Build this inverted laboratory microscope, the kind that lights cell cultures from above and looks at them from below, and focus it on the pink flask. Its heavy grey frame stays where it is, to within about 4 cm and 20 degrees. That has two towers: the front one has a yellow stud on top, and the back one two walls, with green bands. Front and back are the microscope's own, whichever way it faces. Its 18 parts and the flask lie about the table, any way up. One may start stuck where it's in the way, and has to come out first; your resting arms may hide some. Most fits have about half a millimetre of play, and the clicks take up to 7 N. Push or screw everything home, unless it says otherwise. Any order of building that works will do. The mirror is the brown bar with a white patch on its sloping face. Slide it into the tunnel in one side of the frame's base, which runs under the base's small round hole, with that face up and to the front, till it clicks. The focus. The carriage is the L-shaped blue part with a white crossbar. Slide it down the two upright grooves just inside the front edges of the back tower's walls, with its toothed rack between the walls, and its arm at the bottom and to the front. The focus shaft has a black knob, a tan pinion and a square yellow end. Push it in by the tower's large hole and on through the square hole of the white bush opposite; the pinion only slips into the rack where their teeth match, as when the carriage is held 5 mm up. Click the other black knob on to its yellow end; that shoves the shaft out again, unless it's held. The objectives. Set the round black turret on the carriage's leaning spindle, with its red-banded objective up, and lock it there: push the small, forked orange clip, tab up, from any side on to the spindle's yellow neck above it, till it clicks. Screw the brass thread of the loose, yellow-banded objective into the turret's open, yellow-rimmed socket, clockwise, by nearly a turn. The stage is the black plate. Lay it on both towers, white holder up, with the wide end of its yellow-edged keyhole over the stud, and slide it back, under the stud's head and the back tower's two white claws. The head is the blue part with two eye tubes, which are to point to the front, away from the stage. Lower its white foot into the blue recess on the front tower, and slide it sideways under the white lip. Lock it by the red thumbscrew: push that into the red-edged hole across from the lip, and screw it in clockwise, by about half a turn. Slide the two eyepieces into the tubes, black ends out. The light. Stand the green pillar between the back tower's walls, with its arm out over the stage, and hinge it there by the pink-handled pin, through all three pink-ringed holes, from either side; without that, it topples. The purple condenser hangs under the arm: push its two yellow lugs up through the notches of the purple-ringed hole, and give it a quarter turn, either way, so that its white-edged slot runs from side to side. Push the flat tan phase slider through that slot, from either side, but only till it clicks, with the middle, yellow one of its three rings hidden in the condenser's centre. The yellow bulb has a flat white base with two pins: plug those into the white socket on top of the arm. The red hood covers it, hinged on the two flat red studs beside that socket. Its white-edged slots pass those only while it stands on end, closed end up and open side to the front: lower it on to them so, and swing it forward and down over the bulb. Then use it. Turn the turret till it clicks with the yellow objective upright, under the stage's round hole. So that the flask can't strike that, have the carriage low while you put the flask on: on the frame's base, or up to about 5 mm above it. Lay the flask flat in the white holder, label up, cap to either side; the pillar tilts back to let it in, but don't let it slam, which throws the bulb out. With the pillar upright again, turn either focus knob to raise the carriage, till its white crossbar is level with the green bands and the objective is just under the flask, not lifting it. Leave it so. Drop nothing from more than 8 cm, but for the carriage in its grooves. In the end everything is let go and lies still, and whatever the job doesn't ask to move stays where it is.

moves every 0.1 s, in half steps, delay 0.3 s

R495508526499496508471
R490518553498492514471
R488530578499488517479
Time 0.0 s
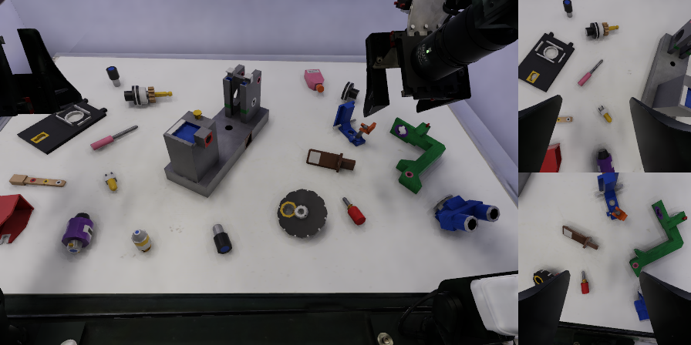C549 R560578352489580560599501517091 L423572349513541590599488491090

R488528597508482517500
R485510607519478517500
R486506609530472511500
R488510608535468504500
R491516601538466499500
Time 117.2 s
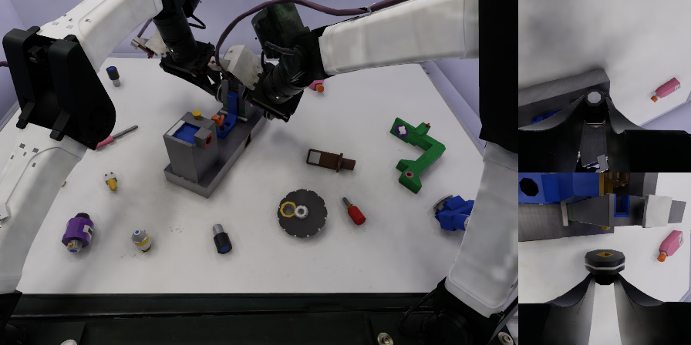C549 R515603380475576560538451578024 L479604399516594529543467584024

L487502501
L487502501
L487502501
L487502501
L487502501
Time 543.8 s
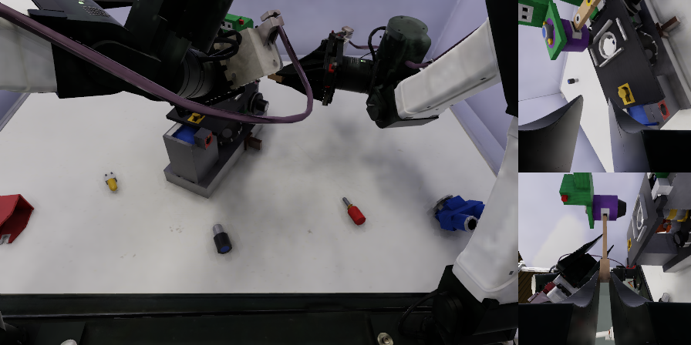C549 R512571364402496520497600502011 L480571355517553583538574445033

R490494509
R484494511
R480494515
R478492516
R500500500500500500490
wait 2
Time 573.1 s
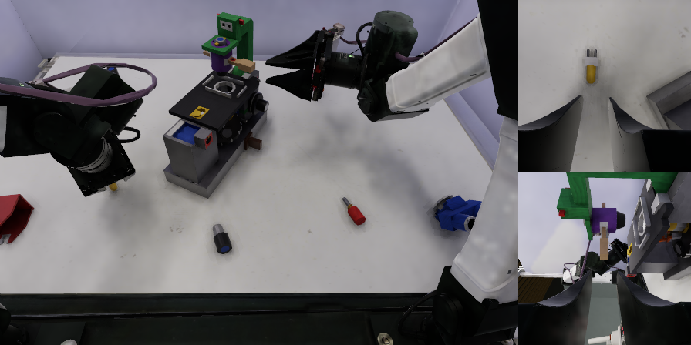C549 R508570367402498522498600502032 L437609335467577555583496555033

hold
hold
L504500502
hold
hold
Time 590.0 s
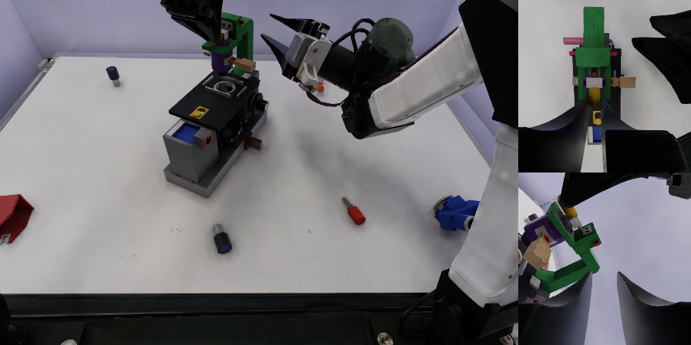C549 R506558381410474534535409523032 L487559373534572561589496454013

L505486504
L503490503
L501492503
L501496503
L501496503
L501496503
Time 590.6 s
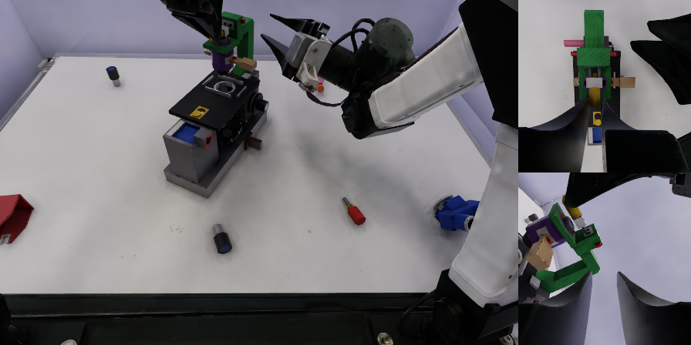C549 R506558381410474534535409523032 L487557373535571562589496454013

L501496503
L501496503
L501496503
L501496503
L502496501
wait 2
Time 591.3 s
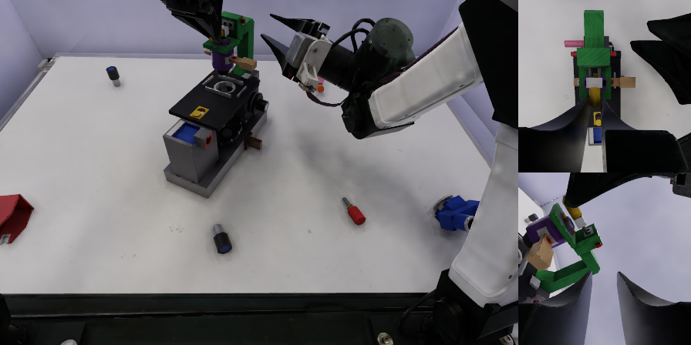C549 R506558381410474534535409523032 L487557373535570562589497454013

hold
hold
hold
hold
L498500499
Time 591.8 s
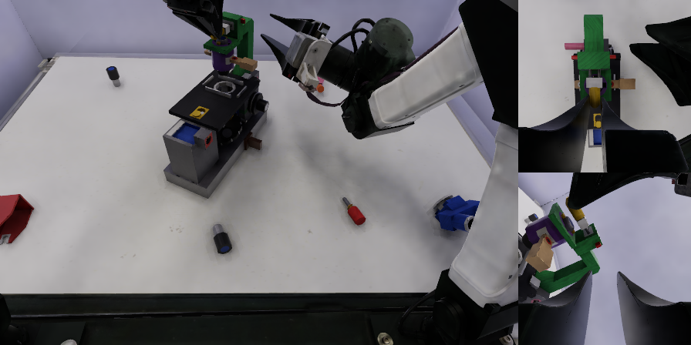C549 R506558381410474534535409523032 L487557374535570563589497454013

L499500502
L500500504
L501500507
L503500508
L504500511
L503502508
L501502507
L501504507
L499504506
L500504504
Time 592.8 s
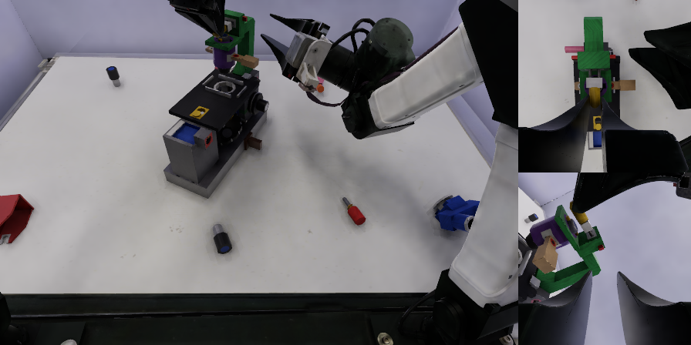C549 R506558381410474534535409523032 L488556375536569563589497454013

L498506504
L497506501
L497506501
L497506501
L497506501
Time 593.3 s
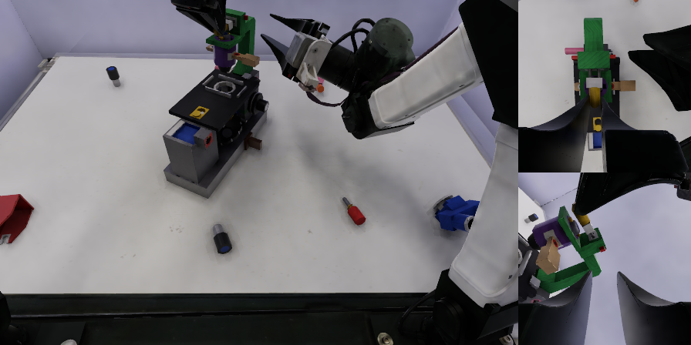C549 R506558381410474534535409523032 L489556376536569563589497454013

L497506501
L497506501
L497506501
L497506501
L497506501
L498506499
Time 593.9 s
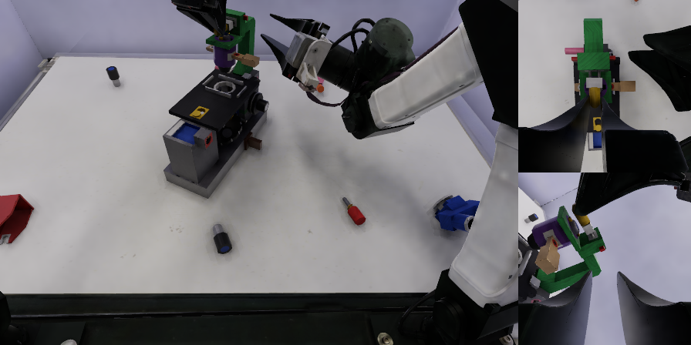C549 R506558381410474534535409523032 L489556376536569563589497454013

L498506499
L498506499
L498506499
L498504499
L498504499
L498504499
L498504499
L498504499
L498504499
L500504500
L498504499
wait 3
L497502501
L497504501
L497506501
L500508500
L503506497
L506506496
L506504496
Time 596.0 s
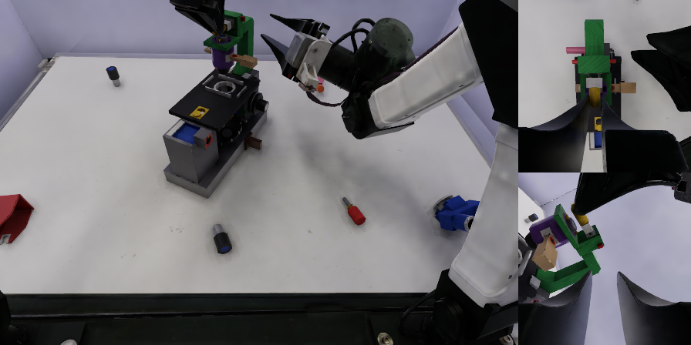C549 R506558381410474534535409523032 L488556376535570563589497454013

L506502496
L504500495
L503502497
L501502498
L501504498
L501504498
L501506498
L501506498
L501504498
L501506498
L501504498
L501506498
L501504498
L501504498
L501502498497500501490
L501500498495500502490
L503498499492500503490
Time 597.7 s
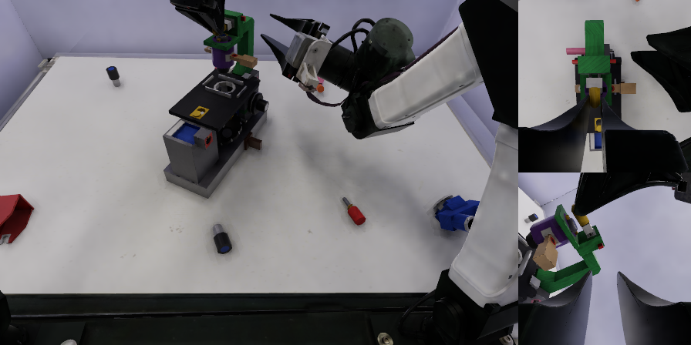C549 R506558381410474534535409523032 L488556377535569563589497454013

L503494499492500503490
L503494499492500503490
L500496496492500503490
L502498496493500501490
L502500496
L499500497
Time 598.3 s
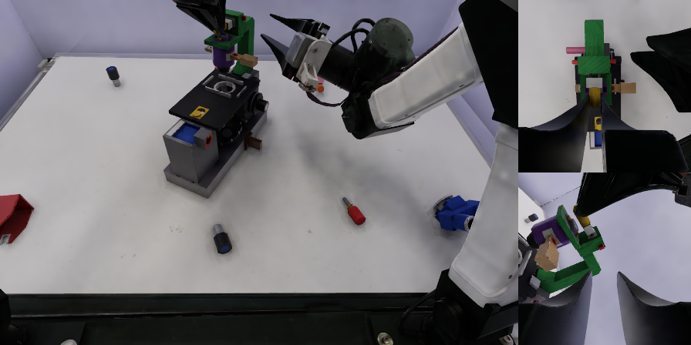C549 R506558381410474534535409523032 L488556377534572561589497454013

L498502499
L498500499
hold
hold
L499502497
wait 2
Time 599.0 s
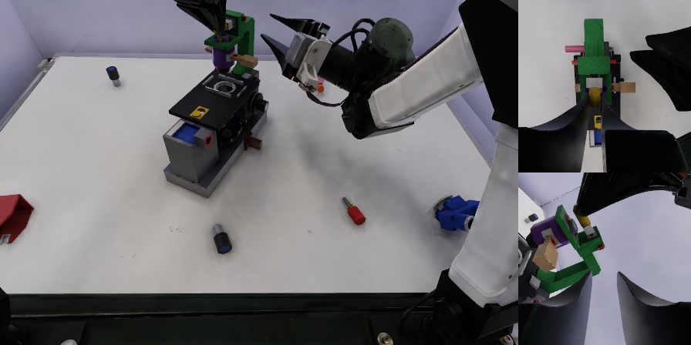C549 R506558381410474534535409523032 L488556377534572560588496453013

hold
L499496502
L499496502
hold
hold
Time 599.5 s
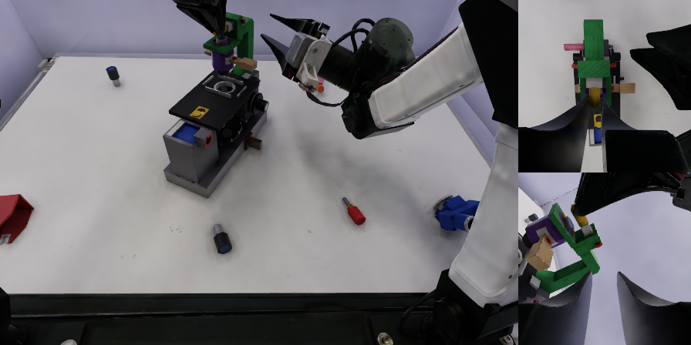C549 R506558381410474534535409523032 L488557376534573559588496453013

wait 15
L501498498
L499498497
L499500497
L499500497500500500517
L499500497500500500517
L499500497500500500516
hold
hold
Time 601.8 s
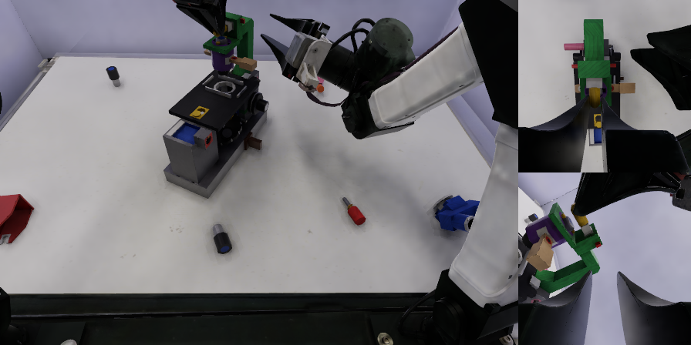C549 R506558381410474534535409523032 L488557376534574559588496454028

hold
hold
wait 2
L491476481
L481452463
L452456455499496502500
